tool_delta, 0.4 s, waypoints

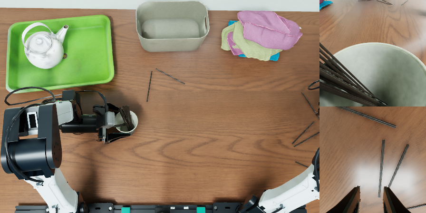R 542 804 253, 0 100 2, 67 1 -74, 21. L -81 840 230, 97 23 7, 7 0 -100, 66. Camera 904, 3 94 33, 100 -3 0

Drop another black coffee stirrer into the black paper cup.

R499509517499499501501 L500500500500500500499
